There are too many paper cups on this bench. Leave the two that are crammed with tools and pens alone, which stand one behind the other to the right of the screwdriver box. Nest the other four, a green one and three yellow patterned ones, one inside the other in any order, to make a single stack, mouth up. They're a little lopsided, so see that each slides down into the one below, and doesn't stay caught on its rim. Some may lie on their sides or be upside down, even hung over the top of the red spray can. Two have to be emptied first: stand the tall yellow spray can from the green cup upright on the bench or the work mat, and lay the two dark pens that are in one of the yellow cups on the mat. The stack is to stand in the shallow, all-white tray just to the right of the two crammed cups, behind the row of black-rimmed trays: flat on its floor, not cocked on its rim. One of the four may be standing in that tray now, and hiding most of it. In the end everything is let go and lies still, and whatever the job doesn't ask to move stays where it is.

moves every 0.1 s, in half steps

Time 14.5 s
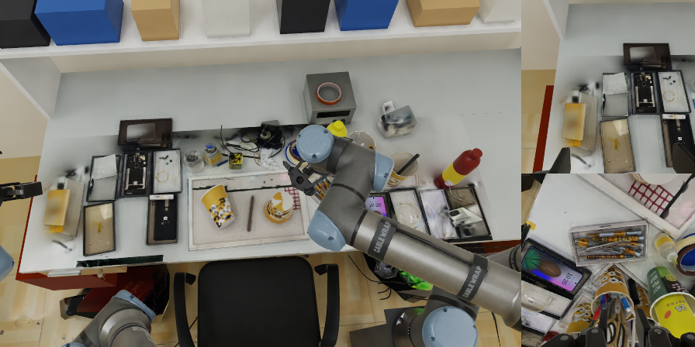C566 R557742364531592523440500580028 L372697333494587550600502509088

R531474508496510502500
R514484505
R508490502
R504494500
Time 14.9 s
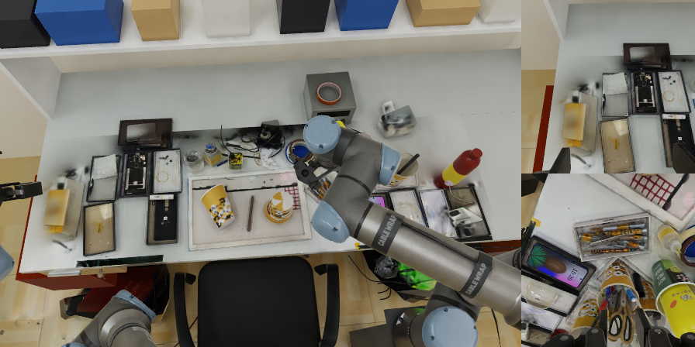C566 R560740365531593521442501582028 L372697333494587550600502509088

R502496500
hold
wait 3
R511508509
R542526537500500502500
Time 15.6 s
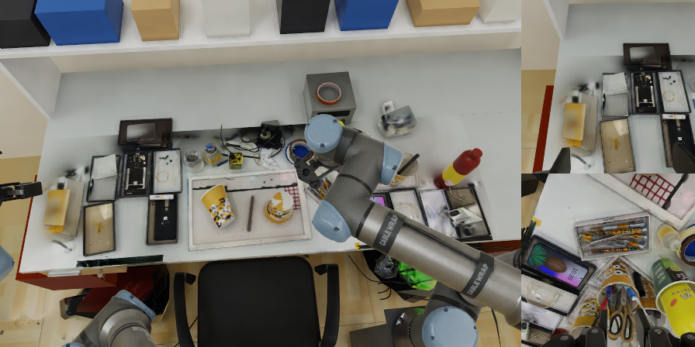C566 R561740365530593521442501582028 L372697333494587550600502509088

R595550572
R659578608498500502500
R722600629
R691584604
